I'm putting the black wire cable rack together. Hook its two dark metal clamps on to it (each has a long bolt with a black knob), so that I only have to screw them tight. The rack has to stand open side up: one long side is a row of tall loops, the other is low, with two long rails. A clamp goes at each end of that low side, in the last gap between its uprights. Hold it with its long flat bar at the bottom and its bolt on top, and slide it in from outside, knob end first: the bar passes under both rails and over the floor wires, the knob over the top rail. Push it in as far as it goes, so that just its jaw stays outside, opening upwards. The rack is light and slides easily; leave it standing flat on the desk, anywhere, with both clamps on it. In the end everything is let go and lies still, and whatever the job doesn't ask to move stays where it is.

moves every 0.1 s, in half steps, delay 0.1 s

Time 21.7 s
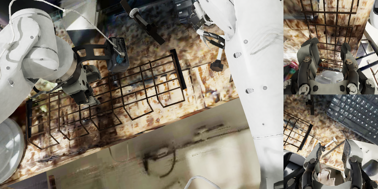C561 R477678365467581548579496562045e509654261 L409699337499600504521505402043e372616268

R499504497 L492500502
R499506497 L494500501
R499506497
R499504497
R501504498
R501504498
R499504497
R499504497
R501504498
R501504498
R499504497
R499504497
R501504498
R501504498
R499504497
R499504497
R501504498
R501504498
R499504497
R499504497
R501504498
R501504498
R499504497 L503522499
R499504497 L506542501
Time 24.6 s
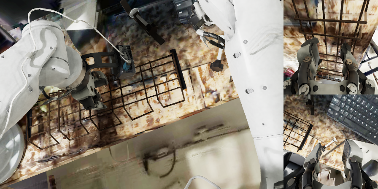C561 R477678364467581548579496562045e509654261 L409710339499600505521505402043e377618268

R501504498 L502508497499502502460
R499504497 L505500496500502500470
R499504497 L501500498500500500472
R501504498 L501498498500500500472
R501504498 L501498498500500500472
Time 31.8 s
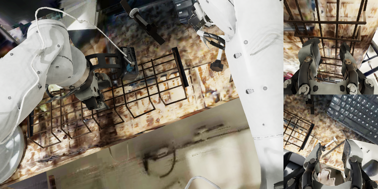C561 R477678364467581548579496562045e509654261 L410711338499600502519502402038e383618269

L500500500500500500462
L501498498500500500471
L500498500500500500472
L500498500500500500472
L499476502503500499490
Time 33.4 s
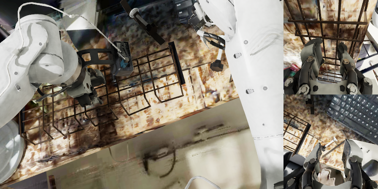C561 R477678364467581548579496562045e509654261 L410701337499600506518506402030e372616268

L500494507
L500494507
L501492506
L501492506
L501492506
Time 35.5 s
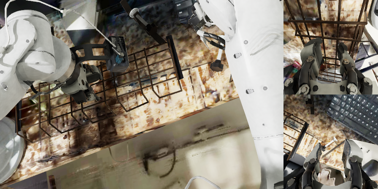C561 R477678364467581548579496562045e510654261 L411692338507599513520511403030e363615264

Re528496504 L513416487536496447490
L518422483535498444490
L517426480535496444490
L516430482535496444490
R483488478493498515500e524498496 L514438481535496444490
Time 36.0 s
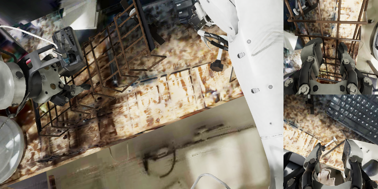C561 R477678364467581548579496562045e513654261 L415673336547578540532527409030e339618247

R468476457486496529500e530502490 L512444481535496444490
R459462434482494543509 L513454480535496444490
R447454419477492556509 L513460480535496444490
R441450414474492561512e517514461 L513470480532496445490
R442450412474492561508e525514457 L512476481532494445490
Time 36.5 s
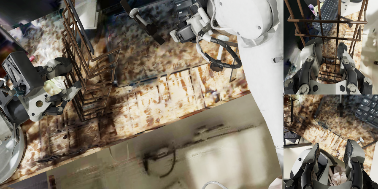C561 R465669349435569532569535564054e516656256 L420659332574529560551535421030e332624228

R446452410473492559510 L512484484532494445490
R441452409472492560507 L515486483533496443490
R441454414475492560510e500516436 L511490486531496446490
R444456416474494557507e508514434 L511490486529496450490
R460474432479494541506 L510492492522496462490e568552505
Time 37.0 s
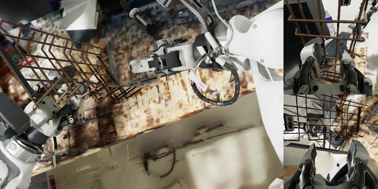C561 R449654325404525513528581552070e517660243 L423653327571467562570526434029e343638224

R469482452486494529500 L507496497516496475490e556538504
R484488476493498515500e512500481 L500496500508496486490
R495496492e520498494 L499498502503498495490
L497496501
L500494500
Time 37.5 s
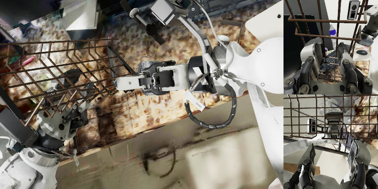C561 R445652319401513510516587547073e518661237 L424653326566455561574522437029e351644225

L500492500
L500492500
L500492500
L500494500
L500494500
L500494500
L500496500
L500496500
L500496500
L500496500
L500496500
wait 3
R484508499
R468516499502504501500
R461516499e515498498
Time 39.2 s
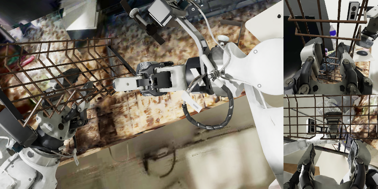C561 R442653319402513511517586548073e518661237 L424653326565455561574522437029e351644225

R461512499e526494507
R467512500
R468506502
R482500503500500500460
R492500502500500500460e507498507
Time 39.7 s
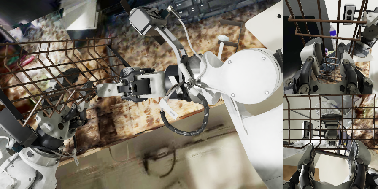C561 R434655319401512512517586548069e519660237 L424653326565455561574522437029e351644225

R498502503500500500460e510498506
R499502502498500499460 L504498498
R499502502498500499460 L504498498
hold
L504498498
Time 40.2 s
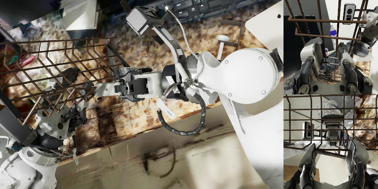C561 R434655319401512512516586548066e520660238 L424653327565455561575522437029e351644225

L504498498
L504498498
L504498498
L504498498
L504498498
L504498498
L504498498500502500514
L504498498500502500514
L504500498500500500512
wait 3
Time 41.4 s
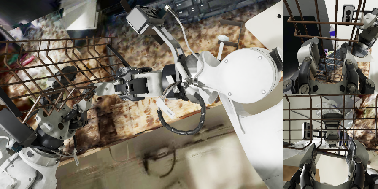C561 R434655319401512512517587547066e520660238 L424652326565454561574522437042e351644224

hold
L478516482
L459528463
L451540458
R502492501 L455544463
R496508507500510493490e515498495 L464536468485492505500
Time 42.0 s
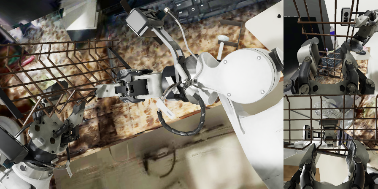C561 R434656319402514511517587547066e520660238 L418655320565453560574522437042e348643219

R488524511497520482490e511500486 L468532468474484505500
R475546510493530470490 L468528454463476503510
R468552513492538464490 L462532443453470504510
R463558510494538461490 L460534432448468503513
R461560509496536457490 L459532430448468503508
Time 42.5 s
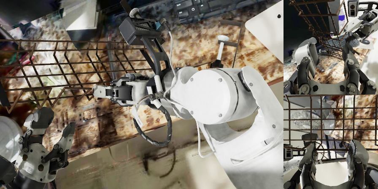C561 R430668324415539534550580532066e519661235 L409662311551475582586507449051e338637202

R464570506506522452490 L459534430448468503511
R466572505517508447490 L461532431448468503508e474446432
R474578505519502446490 L466530434451470503511e481454443
R476574501517498450490 L465528438454472502507
R478572501515498453490 L473524453464480501507
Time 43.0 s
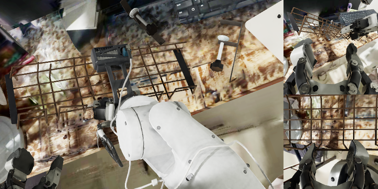C561 R424691326450569552587541528066e512661240 L397669294521520596598492480069e331625186

R480568502515498457490 L482518465475486503500
R481562500514498462490 L491514480486492503500
R483556501513498464490 L496510491494498501500
R486544500510498469490e450498502 L497510493
R487534501509498475490e450500493 L498510496
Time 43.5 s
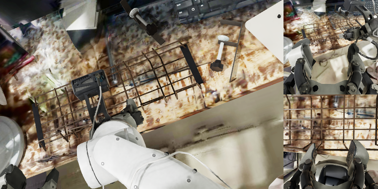C561 R422706326474576559595508531066e505660246 L395670290514529595599491488072e329622184

R490518501505500489490 L498510496e505500489
R496506500 L496510495e505500489
R500494504 L496512495
R500494504 L498512496
R497494505 L498510496
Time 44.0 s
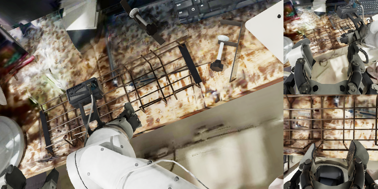C561 R420710325479577561595500532066e500660245 L395670290514529595599491488072e330622182

R498494503 L498510496
R498494503 L498510496
R500494504 L498510496
R500494504 L498510496
R498494503 L498510496
R498494503 L498508496
R500494504 L498506496
R500494504 L498504499
R498494503 L498504499
R498494503
R500494504
R500494504
R498494503
R498494503
R500494504
R500494504
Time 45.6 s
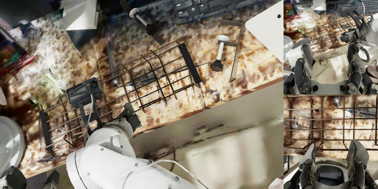C561 R420710325479577561595500532066e500660245 L395671290514530594599491488072e330622182

R498494503
R498494503
R500494504
R500494504
R498496503
R498498503
R500498504502500501514
R498498503502500501512e492502490
R500498504502502501510e492502490
R499502497
hold
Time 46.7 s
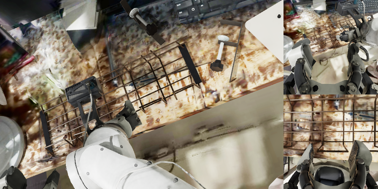C561 R420709326479576562595500532076e499660244 L395671290514530594599491488072e330622182

hold
hold
R508482484
R512462470
R511434471500496500500
R513418480e510504485
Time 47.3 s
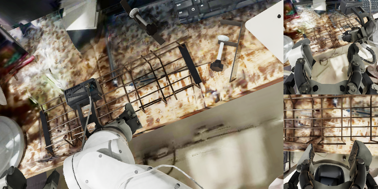C561 R422705322480577561595500531076e501660244 L395671290514530594599491488072e330622182

R529442544500490500494e510498511
R541484594494484501494
R562502631498484496489
R562502635499482497492
R560504634498482496489
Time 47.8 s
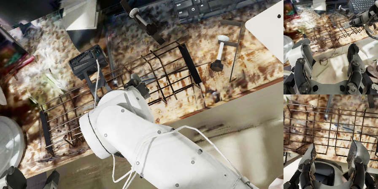C561 R429698338472579555589501545067e505658252 L395671290514530594599491488072e330622182

R562506635498484496493
R556504629498484496490
R556504622498484496493
R544500596497488498493
R535498572498494499500
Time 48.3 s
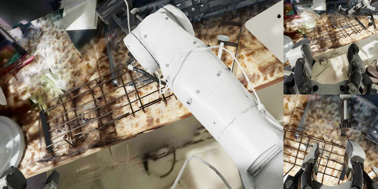C561 R441700367465581546580501560053e507649270 L395671290514530594599491488072e330622182

R517496537
R506496513
R499496502
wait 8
R495516508
R489532517499500497500
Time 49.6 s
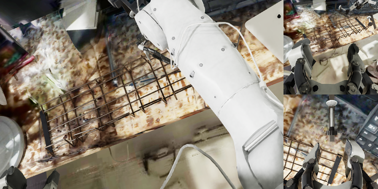C561 R444701374464581546579501562050e505643277 L395671290514530594599491488072e330622182

R487540518
R485534517
R489530514
R492528514
R495518508498500499460
